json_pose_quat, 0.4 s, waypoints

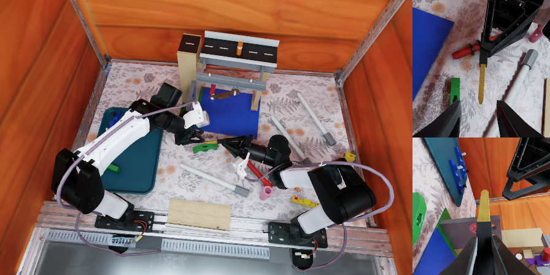R 268 -28 152, 30 95 -9, 16 4 99, 14. L 266 58 188, 5 -72 -69, -97 -21 15, 33. Camera -135 19 940, 47 2 -88, 8 -100 2
{"right": {"position": [0.268, -0.028, 0.152], "rotation": [0.058, 0.164, 0.719, 0.673], "gripper": 0.014}, "left": {"position": [0.266, 0.058, 0.188], "rotation": [0.295, 0.734, -0.554, 0.258], "gripper": 0.033}}

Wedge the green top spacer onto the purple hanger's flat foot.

{"right": {"rotation": [0.058, 0.163, 0.719, 0.673], "gripper": 0.000}, "left": {"position": [0.268, 0.035, 0.163], "rotation": [0.318, 0.712, -0.570, 0.259]}}
